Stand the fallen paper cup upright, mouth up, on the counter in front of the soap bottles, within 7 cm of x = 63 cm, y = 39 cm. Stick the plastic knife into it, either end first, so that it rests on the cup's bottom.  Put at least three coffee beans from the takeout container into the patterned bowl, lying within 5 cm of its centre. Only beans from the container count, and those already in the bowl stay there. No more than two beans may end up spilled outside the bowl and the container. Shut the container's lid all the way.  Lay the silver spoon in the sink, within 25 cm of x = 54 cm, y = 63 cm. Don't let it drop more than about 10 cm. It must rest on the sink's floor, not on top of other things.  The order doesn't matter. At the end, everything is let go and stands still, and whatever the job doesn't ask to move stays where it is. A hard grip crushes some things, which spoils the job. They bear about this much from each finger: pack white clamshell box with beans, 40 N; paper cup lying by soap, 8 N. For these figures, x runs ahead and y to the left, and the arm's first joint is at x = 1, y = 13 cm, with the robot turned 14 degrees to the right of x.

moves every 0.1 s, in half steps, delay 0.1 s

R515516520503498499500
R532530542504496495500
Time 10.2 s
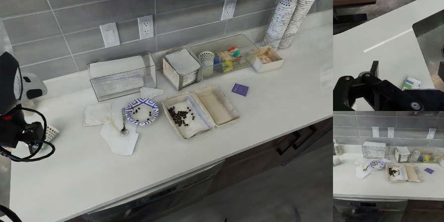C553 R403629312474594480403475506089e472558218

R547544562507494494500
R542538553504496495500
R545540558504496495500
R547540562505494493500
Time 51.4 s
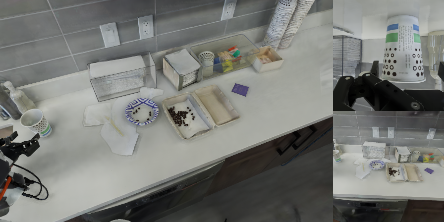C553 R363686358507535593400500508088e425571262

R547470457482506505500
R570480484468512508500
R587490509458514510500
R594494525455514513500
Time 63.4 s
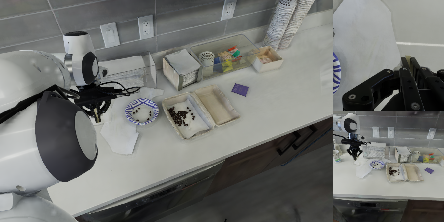C553 R430681371498596474408488463010e450567281

R454446500476556496490
R456446501476556496490
R456444501476556496490
R455444498476554494490
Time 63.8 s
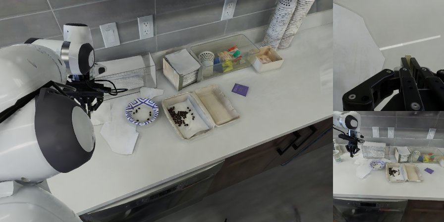C553 R421676372488593466402484489010e448570285

R453442497475554493490
R453442497474554495490
R451442497474556495491
R453442497474556495490
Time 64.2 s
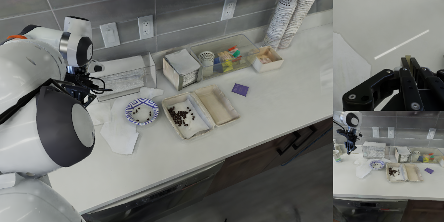C553 R413671372478589460403483516010e447572287

R454442495474554495490
R453440493474554495490
R453440493474554495491
R454440491472554494491
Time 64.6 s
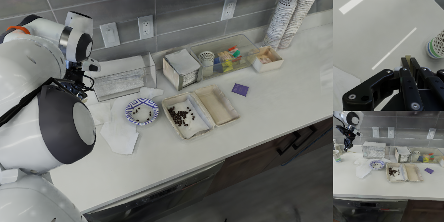C553 R404666373466585459411485543010e446574289

R454438491471554496491
R455438489471552496490
R453438488471552496490
R454438487471552496490
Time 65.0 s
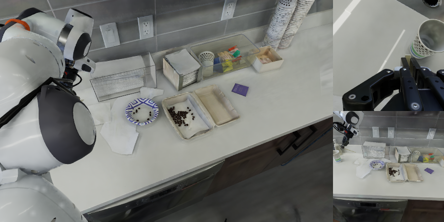C553 R395660375455580460425490565010e446574289

R470446485477538497490
R487456484486524496490
R499464482491514496490
R503468482493510495490
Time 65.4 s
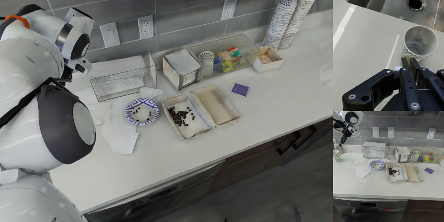C553 R390657375448576461436496577010e446574289

R504470480495508496490
R506470481495508496491
R506472481497506497490
R506480481
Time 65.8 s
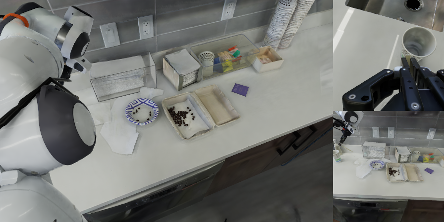C553 R389655375448576462439497579010e447573288

R509492484
R509504489
R509510495
R506510501
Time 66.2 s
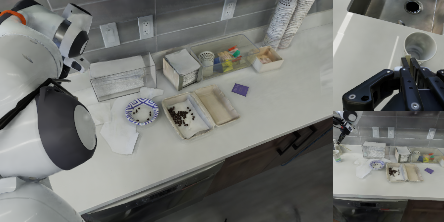C553 R389652372447576462440498580010e448571286

R505508504
R501504507
R501502507
R499502506
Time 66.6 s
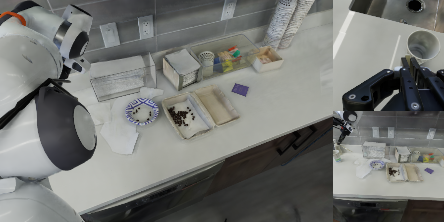C553 R390653372448576461440499580010e448571285

R499502506
R498502506
R498502506
R498502504
R500502504
R500502504
R500500504
R500500504
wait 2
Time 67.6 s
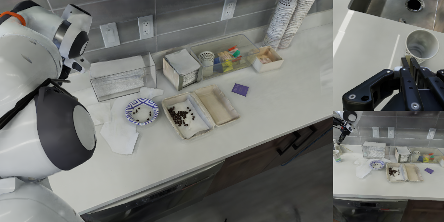C553 R390653372448577462440499580010e448571285

hold
hold
hold
hold
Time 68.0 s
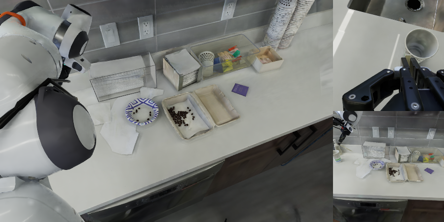C553 R390653373448577462440499580010e448571286

hold
R472486494493506512491
R445474492486514522491
R435470489484516526491
R423464487480520531491
R413458484477522534491
R423462482478522530491
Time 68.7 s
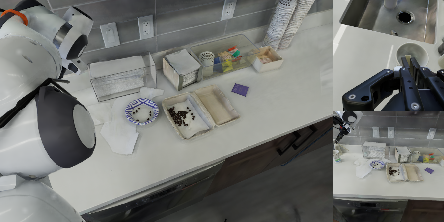C553 R382650373438569462445496583010e447571286

R421460481478522532491
R417458482477526534491
R426460485478524530491
R423462487478526532491
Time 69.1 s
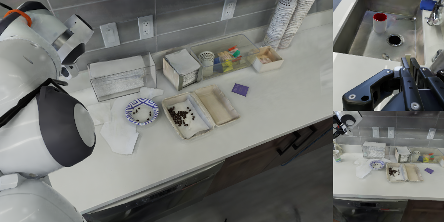C553 R370644371426555462452496588010e447572287

R417458486477530534491
R431464488479526528491
R449502487482522521491
R462536488485518515491
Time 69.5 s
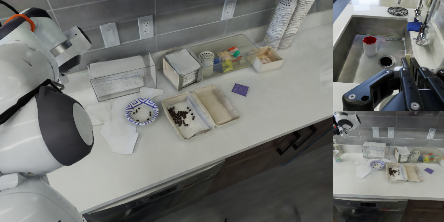C553 R359641370416541465461496592010e446572287

R475566492489514510491
R485586494492512508491
R492576499495510507491
R493576501498508506491
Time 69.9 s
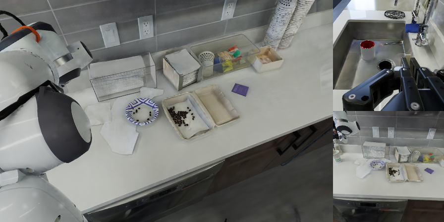C553 R356650369413536467464499593010e445574288

R495568502498508506491
R493552501498508504491
R493548501498508504491
R493540501498508504491
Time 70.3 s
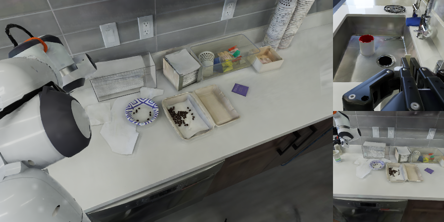C553 R356661369413536467464499593010e443577291

R493536501498508506491
R493526501498508506491
R493522501497508503491
R493518501497508503491
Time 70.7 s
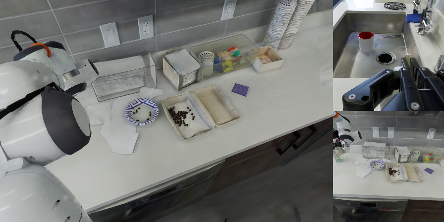C553 R356666369413536467464499593010e442579293

R490516502498508504491
R490516502498508504491
R492512503498508504491
R492514503498506504491
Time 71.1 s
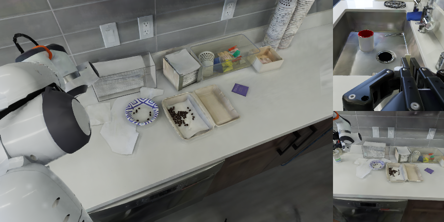C553 R356669368413536467464499593010e441580294

R492514503498506504491
R492510503498508504491
R491506505498508504491
R491500505498508504526
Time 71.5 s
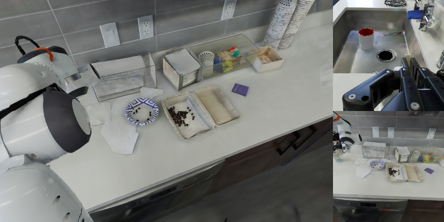C553 R356671368413536467464499593010e441581295

R491498505497508503526
R491498505497508503524
R491498505497508503515
R493498501497506503505
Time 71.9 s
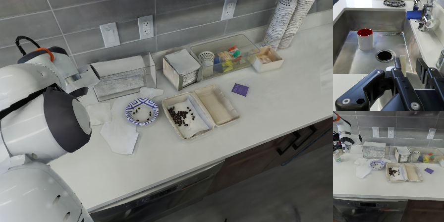C553 R356671369412535468465499594032e441581295

hold
hold
hold
hold
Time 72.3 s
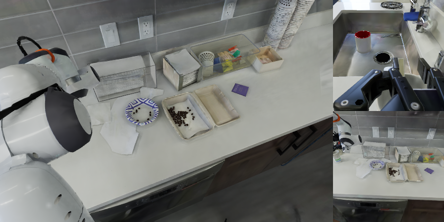C553 R355671369411534469467499594035e441581295

R501496498
R501496498
R501496498
R501496498
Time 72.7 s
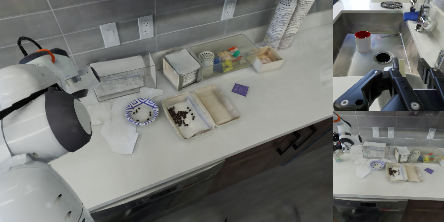C553 R355672369411534469467500594035e441581295

R501496498
R501496498
R501496498
R501496498
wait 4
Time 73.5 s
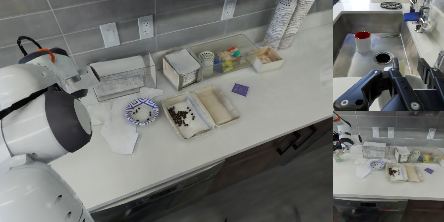C553 R355671369411534469467500595035e441581295

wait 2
R536472511
R571442522
R599436523505492493500
R614440514507484488500
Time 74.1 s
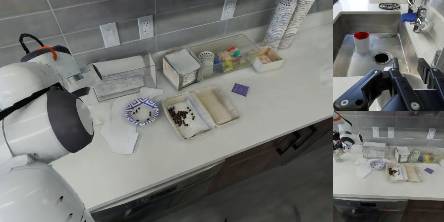C553 R359668371411534471468499595035e443580294

R602456505508480486500
R594476499510476482500
R591494496514470478500
R583502494514470478500
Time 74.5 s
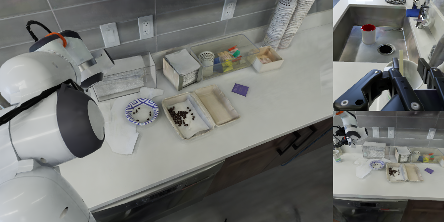C553 R375661373415541467462496593035e449576293

R589504497515468476500
R595504497517466477500
R592504498516466478500
R598504501516466478500
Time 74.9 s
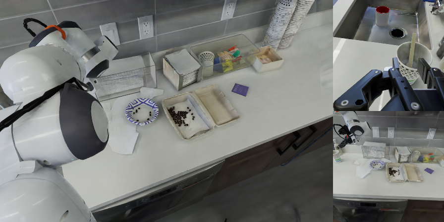C553 R387661373425554461451495587035e451575292

R602504500517464477500
R596504500516466478500
R600504501516466478500
R603504503515464476500
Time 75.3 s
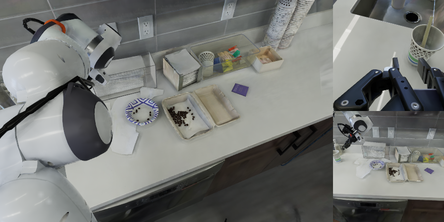C553 R400662373437565457439494579035e452575293

R601506504514466478500
R603506507514466478500
R605506508515466476500
R605506508515466476500
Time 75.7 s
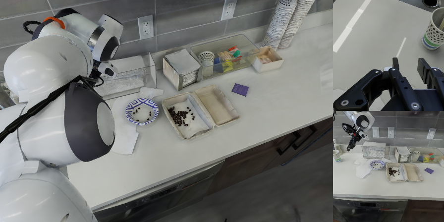C553 R414663374451575455429495570035e454574293

R607506509514464482500
R608506512514464487500
R611508515516464489500
R584506512512472492500
